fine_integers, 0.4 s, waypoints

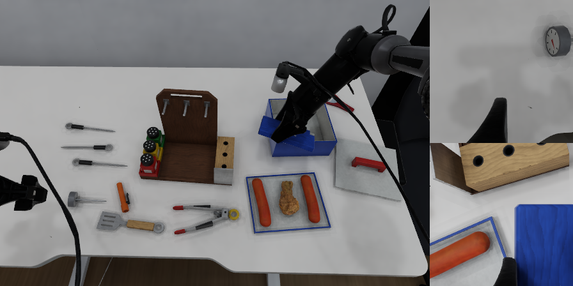R 405 -146 115, -16 50 -85, 91 -26 -32, 64. L 214 345 157, 33 -2 -94, -1 -100 2, 79. Camera 9 -10 634, 56 1 -83, 2 -100 0
40524,-14591,11495,-21352,-14872,-2251,6366,21408,34457,15716,30753,-175,5305,7948

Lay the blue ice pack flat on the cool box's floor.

47138,-19542,10239,-19840,-20767,-3507,2330,21574,34717,15852,30840,-191,5500,7990
